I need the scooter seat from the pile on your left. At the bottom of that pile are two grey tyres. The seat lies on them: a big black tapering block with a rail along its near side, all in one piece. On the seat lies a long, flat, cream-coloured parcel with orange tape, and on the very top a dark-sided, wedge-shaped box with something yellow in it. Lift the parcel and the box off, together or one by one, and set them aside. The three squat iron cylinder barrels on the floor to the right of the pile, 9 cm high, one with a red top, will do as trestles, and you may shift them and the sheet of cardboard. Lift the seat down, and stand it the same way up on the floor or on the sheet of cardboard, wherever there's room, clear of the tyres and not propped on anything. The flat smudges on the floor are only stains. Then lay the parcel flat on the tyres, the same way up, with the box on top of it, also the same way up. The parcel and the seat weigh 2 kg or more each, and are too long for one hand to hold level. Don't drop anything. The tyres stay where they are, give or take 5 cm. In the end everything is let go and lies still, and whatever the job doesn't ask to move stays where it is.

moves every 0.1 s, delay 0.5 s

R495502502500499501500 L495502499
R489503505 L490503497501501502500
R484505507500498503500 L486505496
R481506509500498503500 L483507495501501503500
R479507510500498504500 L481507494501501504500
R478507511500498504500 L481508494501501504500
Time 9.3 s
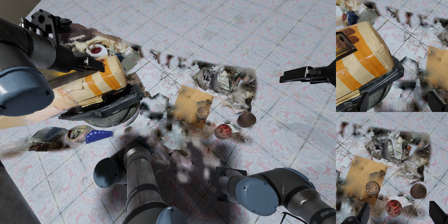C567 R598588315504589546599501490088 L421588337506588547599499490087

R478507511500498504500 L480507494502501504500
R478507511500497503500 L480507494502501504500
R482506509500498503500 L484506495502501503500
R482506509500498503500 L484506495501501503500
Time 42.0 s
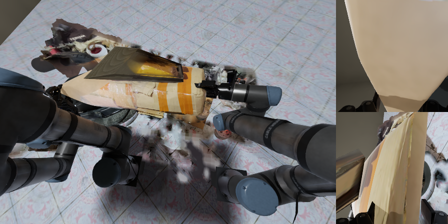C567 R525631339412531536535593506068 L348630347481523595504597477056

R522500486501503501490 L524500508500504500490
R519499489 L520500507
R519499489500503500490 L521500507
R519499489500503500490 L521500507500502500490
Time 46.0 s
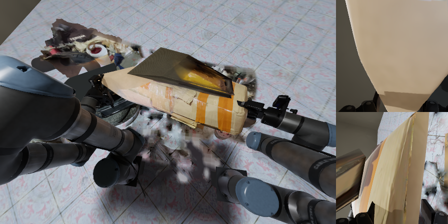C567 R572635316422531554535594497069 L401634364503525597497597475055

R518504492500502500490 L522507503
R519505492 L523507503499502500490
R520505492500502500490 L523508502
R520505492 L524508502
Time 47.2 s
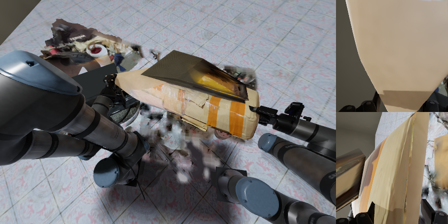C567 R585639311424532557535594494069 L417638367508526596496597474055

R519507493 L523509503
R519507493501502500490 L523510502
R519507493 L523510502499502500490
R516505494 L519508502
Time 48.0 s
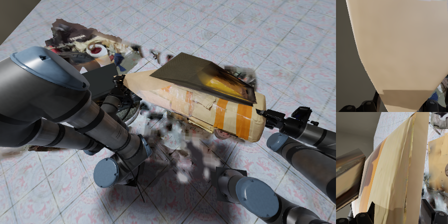C567 R594642308426532559535593492069 L427642368510526596496597474055

R517510493 L521512503
R518511493500502500490 L522512503
R518511493 L522512503500502499490
R518511493 L522512503
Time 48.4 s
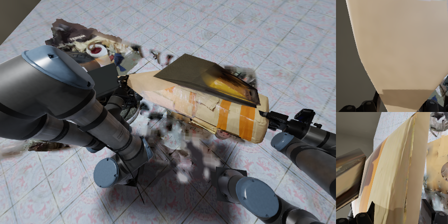C567 R598644307427532560535593492069 L432644369511527596495596474055

R515509494 L518510502
R514510495501502500490 L518511502
R514511495 L517512502
R515512494 L518514502500501500490
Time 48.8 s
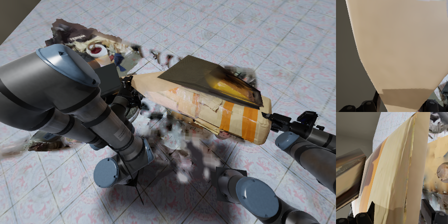C567 R602647306427532561535593492069 L437647370512526596495596474055

R515513494 L519514502
R515513494500502500490 L520515502500502500490
R516514494 L520515503
R516514494 L520515503
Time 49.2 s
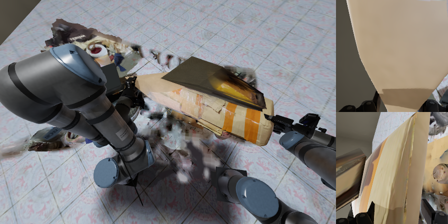C567 R606649304428532562535593491069 L441650371514526596495597474055

R516514494501502500490 L520515503500502500490
R513512494 L517512502
R512513494 L516513502
R512513494 L516514502500502500490
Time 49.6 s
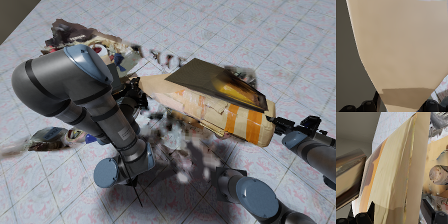C567 R610652303429532563535593491069 L446653371515526595495597474055

R513514494501502500490 L517515502
R513515494 L518516503
R514516494 L518517503500502499490
R514516494 L518517503
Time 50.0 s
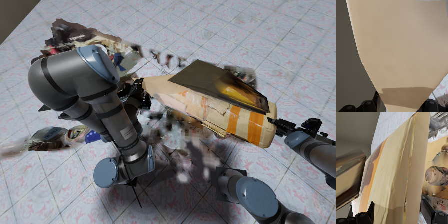C567 R613656302430532564534593491069 L450656372516526595495597475055

R514517494500502500490 L518517503
R514517494 L518517503501502500490
R511514495 L515514502
R511514495 L515514502
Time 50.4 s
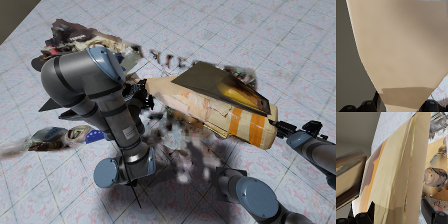C567 R616659301430532564534593491069 L454659373517526595495597475055

R511514495501502500490 L515515502
R512516495 L516516502500501500490
R512517494 L517517503
R513517494 L517518503500502499490
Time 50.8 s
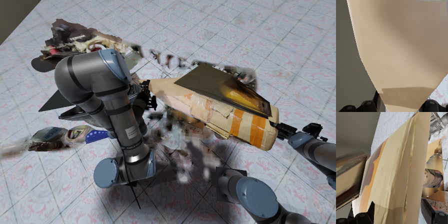C567 R620663300431532565534593491069 L459664374519525595495597475055

R513517494501502500490 L517518503
R513518494 L517518502
R513518494 L517518502
R510514495 L514514502
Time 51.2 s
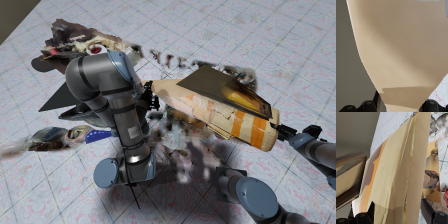C567 R623667299432531566534593491069 L462667375519525595494597476054

R510514495500502500490 L514515502500501500490
R510515495 L514515502
R511516494 L515516502500502500490
R512517494 L516517502
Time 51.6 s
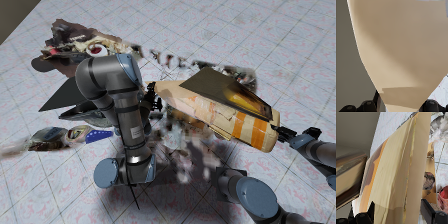C567 R625670298433531567534593491069 L466671375521524595494597476054

R512517494501502500490 L517517502
R512518494 L517517502
R512518494 L517518502501502500490
R513518494 L518518502
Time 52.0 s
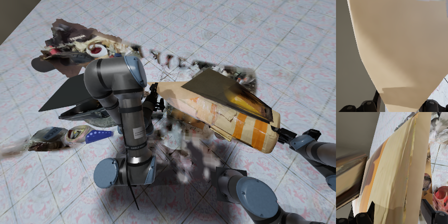C567 R629674297434531568534594491069 L470675376522524595494597476054

R510514495 L514515501
R510514495500501500490 L514515501
R510514494 L515515501
R511515494500502500490 L516516502500501500490
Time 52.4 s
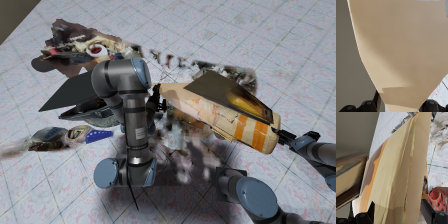C567 R631678296434531569534594491069 L473678377523524594494597477054

R512516494 L517516502
R512517494 L517517502
R513517494 L518518502499502500490
R513517493500502500490 L518518501
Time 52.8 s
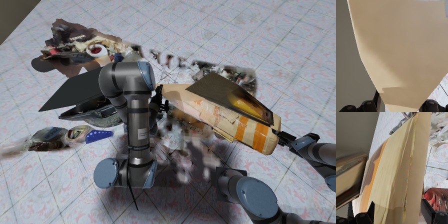C567 R634682295435531570534593491069 L477682377524523594494597477054

R513517493 L518518501
R510514494 L514515501
R510514495 L514515501
R510514495 L515515501500501500490
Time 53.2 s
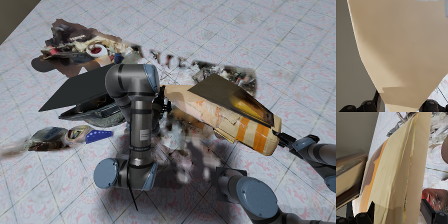C567 R638686294436531570534593490069 L481686378525523594494597478054

R511515494500501500490 L516516501
R512516494 L517517502500502500490
R512517493500502500490 L518518502
R512517493 L518518502
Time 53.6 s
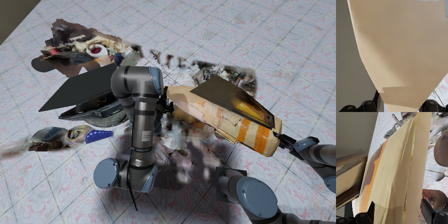C567 R640689293437531571534593490069 L485690379526523594493597477054

R512517493 L518518501
R513517493 L518518501499502500490
R510514495 L514514501
R509514495500501500490 L514515501
